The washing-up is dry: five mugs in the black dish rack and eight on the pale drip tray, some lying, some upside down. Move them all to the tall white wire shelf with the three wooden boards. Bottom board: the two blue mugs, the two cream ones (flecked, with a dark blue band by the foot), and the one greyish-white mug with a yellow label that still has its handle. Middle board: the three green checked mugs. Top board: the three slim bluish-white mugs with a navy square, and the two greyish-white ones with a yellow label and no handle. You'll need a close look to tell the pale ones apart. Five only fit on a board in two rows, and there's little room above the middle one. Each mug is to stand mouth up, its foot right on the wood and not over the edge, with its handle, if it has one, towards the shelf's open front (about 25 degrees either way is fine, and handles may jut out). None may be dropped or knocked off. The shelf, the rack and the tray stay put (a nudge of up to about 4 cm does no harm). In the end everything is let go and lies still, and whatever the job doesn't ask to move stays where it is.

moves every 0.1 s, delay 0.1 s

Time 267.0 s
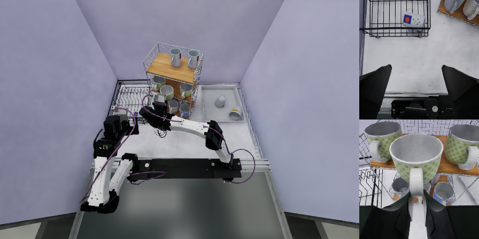C560 R473666383523508597597499477017 L421672344498555583600503501091

R512482531501495504490
R509485523501494503490
R505488517500494502490
R502488511500493503490
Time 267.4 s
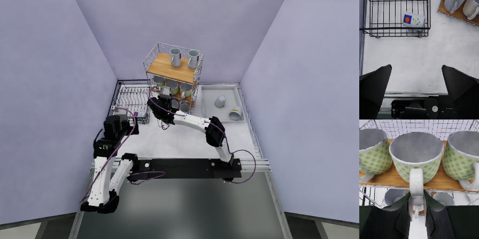C560 R479667395526508596597499474017 L421672344498555583600503501091

R502488509500494503490
R502489508501494503490
R501489505501495503490
R501493503501495503490
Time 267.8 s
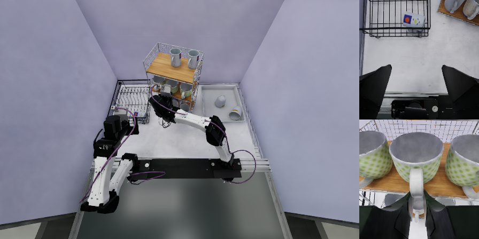C560 R479667398524509597597499476017 L421672344498555583600503501091

R500495500500495502490
R500499499500495502490
R500500499500495501490
R500500499499495501490
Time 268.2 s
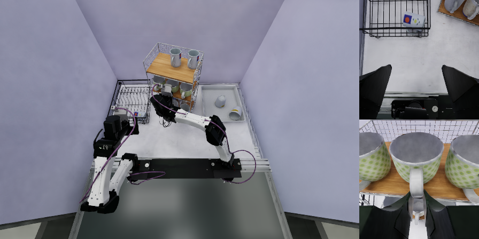C560 R480667399524508597597501475017 L421672344498555583600503501091

R500499499499495500490
R500499498498495500490
R500499498498495500490
R500499498498495500490
R500499498498495500490
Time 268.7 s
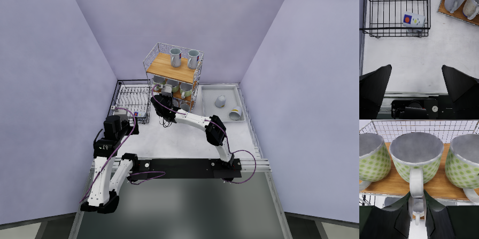C560 R480667399524508597597502476017 L421672344498555583600503501091

R500500498498495499490
R500500498499496499490
hold
hold
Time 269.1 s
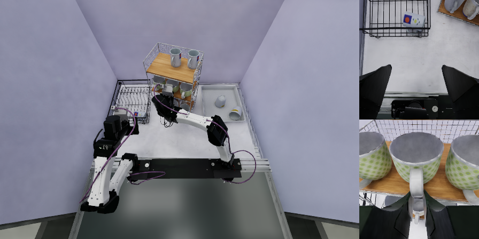C560 R481667399520509598598501480017 L421672344498555583600503501091

hold
hold
hold
R499500501500501501514
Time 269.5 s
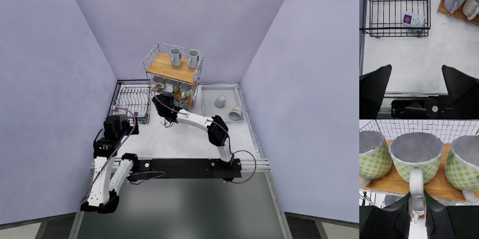C560 R480667399520509598598500480017 L421672344498555583600503501091

R499500501500501501514
R499500501500501501514
hold
hold
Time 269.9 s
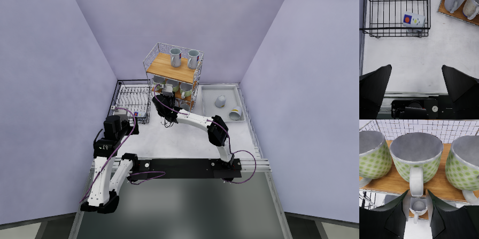C560 R480667399520509598598500480030 L421672344498555583600503501091

hold
hold
R499503489
R498506477498501497500
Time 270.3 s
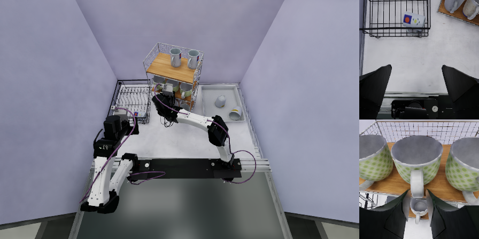C560 R480666399520509598598503480030 L421672344498555583600503501091

R503503465495498494500
R506498453493494492500
R509495462494495494500
R522488466493494494500
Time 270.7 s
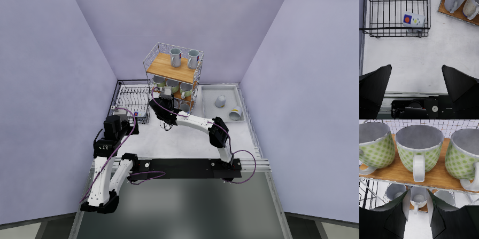C560 R479666391517512598599498483030 L421672344498555583600503501091

R530488471491493494500
R529495474489492492500
R531496474488491492500
R533498475487491493500
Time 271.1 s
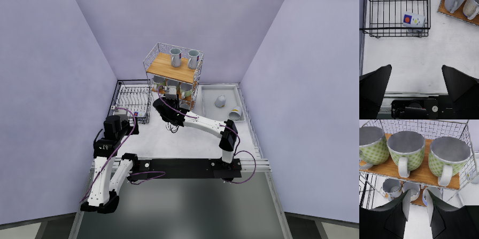C560 R487658384513517598599496488030 L421672344498555583600503501091

R537501476486491492500
R543505480486492493540
R547508484486493495540
R550512488485494495540
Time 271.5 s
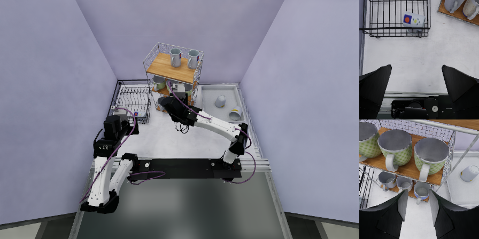C560 R497653377506525597600494495054 L421672344498555583600503501091

R533515491488495495523
R530519493488495496519
R531525496487495496509
R538529498486495496500
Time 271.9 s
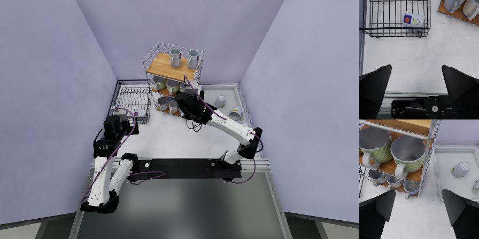C560 R511653376504535594600494498091 L421672344498555583600503501091

R544525503486496498500
R542523504487495499500
R538525506487494498500
R534531510486494498500
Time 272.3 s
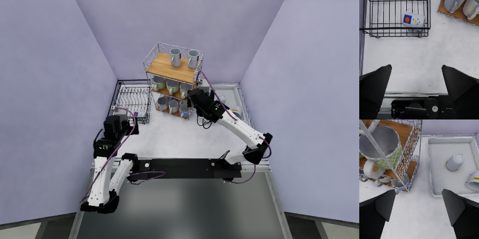C560 R528655378506544590600496496091 L421672344498555583600503501091

R531534513487494497500
R529535516487494498500
R517528510490493498500
R514525514493493500500
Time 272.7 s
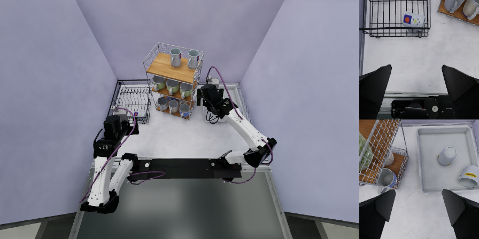C560 R540662383508553585600495494091 L421672344498555583600503501091

R514525517495493501500
R520530523494494501500
R516524520496495501500
R512524522497495501500
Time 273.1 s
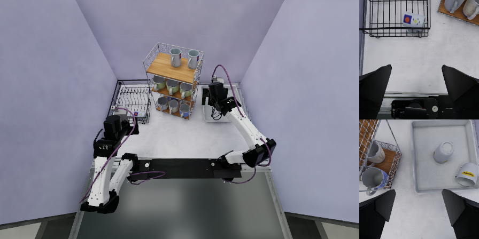C560 R550668388509558581600496492091 L421672344498555583600503501091

R510530525497494501500
R515538530496495500500
R513535526496496500500
R511534526497496500500
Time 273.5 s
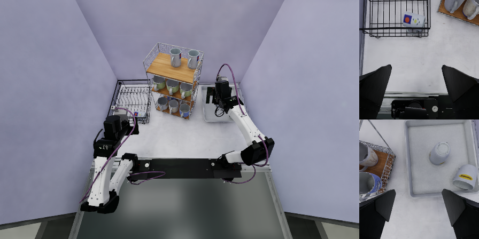C560 R557674394509561579600497491091 L421672344498555583600503501091

R511533527498495500500
R515537530498496501500
R514534525498496500500
R513536525498496500500
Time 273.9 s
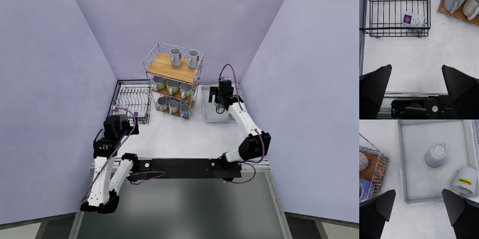C560 R563681400509563577599497490091 L421672344498555583600503501091

R512535525499495501500
R516538529499496501500
R513536523499496501500
R514537522499496500500
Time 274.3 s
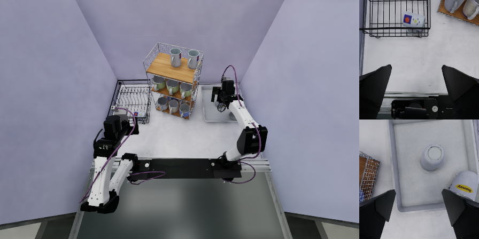C560 R568688405509565576599498489091 L421672344498555583600503501091

R513537522500495501500
R515538525500496501500
R512535520499496501500
R511534517499496500500
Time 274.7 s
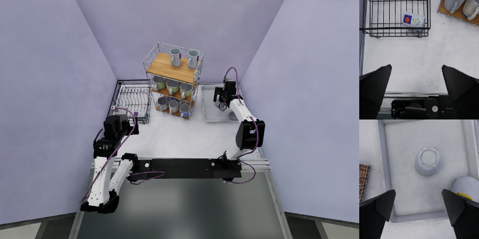C560 R575697412510566574599499487091 L421672344498555583600503501091

R507528514500495500500
R505527514501495500500
R505528512500496501500
R504526509499496501500
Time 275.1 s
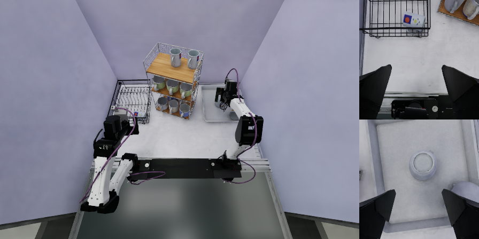C560 R578701415510566574599499488091 L421672344498555583600503501091

R503524507499496500500
R501522506499496500500
R501521505499496500500
R501522505499497500500
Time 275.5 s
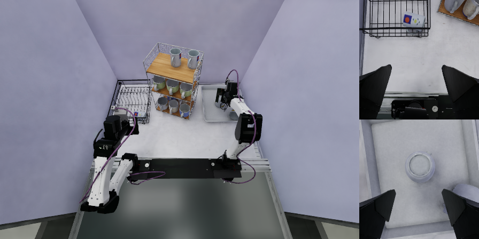C560 R580704416510567574599500487091 L421672344498555583600503501091

R502522504499497500500
R501521504499497500500
R500519503499496500500
R499517502499496500500
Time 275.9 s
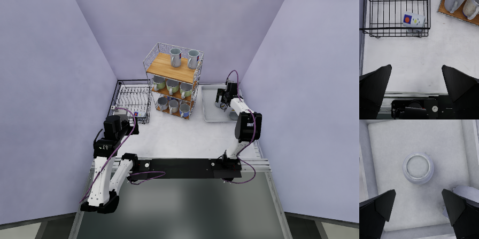C560 R581706417510567573599500486091 L421672344498555583600503501091

R497516501499496500500
R497515501499496500500
R497515501499496500500
R497515501499496500500
R497514500499497500500
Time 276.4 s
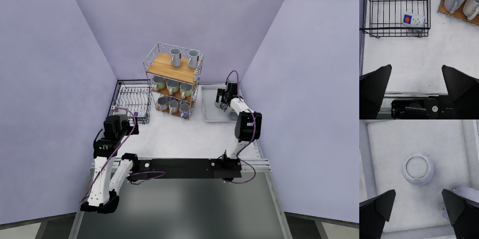C560 R581707418510567573599500487091 L421672344498555583600503501091

R498510499
R499504500
R500498501
R500497501
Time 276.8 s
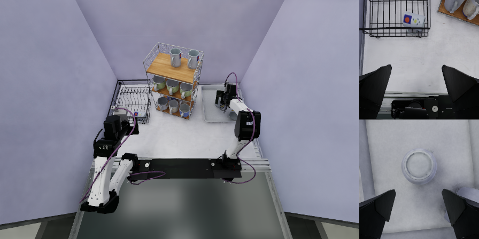C560 R580711418508568573599500490091 L421672344498555583600503501091

hold
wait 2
R502505508
R503510516501500501500
R504517523
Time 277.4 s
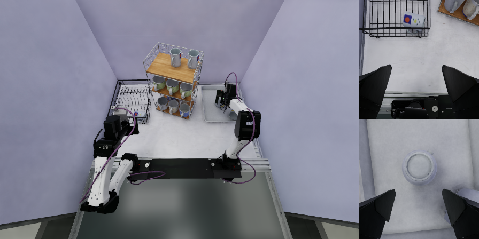C560 R580712418508568573599500490091 L421672344498555583600503501091

R504516527
R504507529504500500500
R502494525506499500500
R502490524506499500500
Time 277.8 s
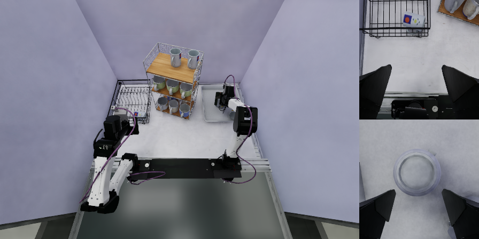C560 R581721422507571570599500489091 L421672344498555583600503501091

R502491522506500500500
R502494521505500500500
R501498519504500500500
R501496515
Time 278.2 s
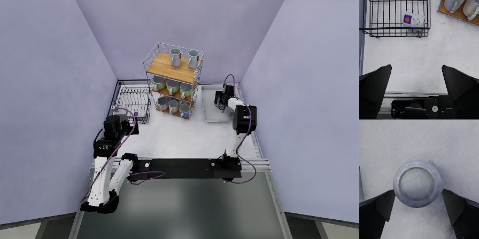C560 R582723425507570571599501490091 L421672344498555583600503501091

R501494516503500500500
R501493516503500500500
R501494518503500500500
R501495515
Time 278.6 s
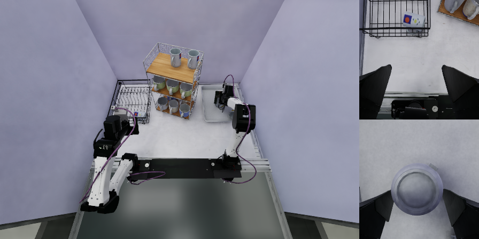C560 R582724427507570571599501490091 L421672344498555583600503501091

R501494512
R500492510503500500500
R500490510504500500500
R500489510504500500500
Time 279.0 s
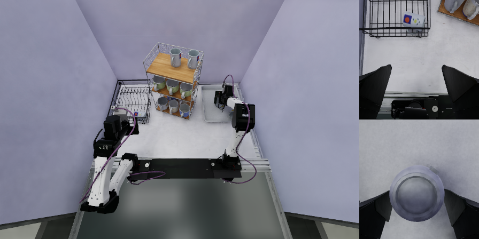C560 R582725428507570571599501490091 L421672344498555583600503501091

R500490510503500500500
R500491509
R500493506502500500460
R500499501500500500460
